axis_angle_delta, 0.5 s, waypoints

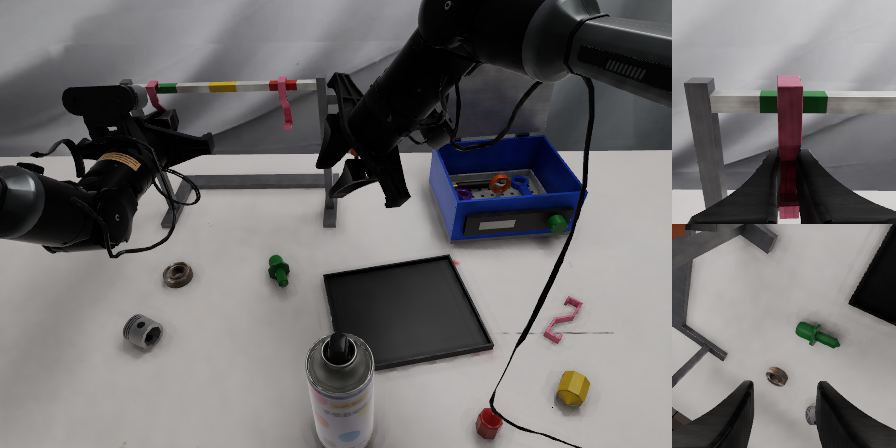R 438 9 168, 18 53 -83, -84 -35 -41, 34. L 551 238 187, 100 -3 -6, -2 -100 2, 9. Camera 16 -12 480, 73 4 -68, 1 -100 -5

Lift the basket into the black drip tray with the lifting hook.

right position: 2.2 -1.3 -1.3; rotation: -0.66 -0.57 0.49 26.4; gripper: 3.4
left position: 0.5 0.2 -0.1; rotation: 0.83 0.22 -0.52 0.9; gripper: 0.0
